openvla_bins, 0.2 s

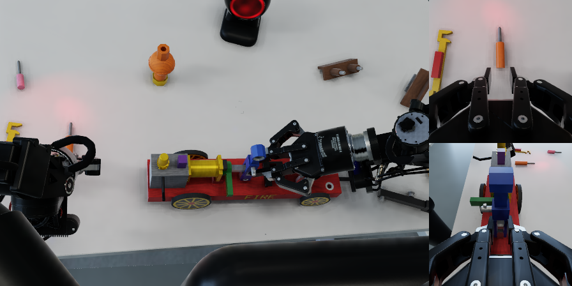R 74 41 871, -93 21 29, -8 -91 40, 20. L -263 29 870, -15 -9 98, 99 5 16, 30. Camera 883, 16 -42 -89

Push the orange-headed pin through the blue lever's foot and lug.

128 128 128 128 128 128 0 128 131 122 129 125 125 100
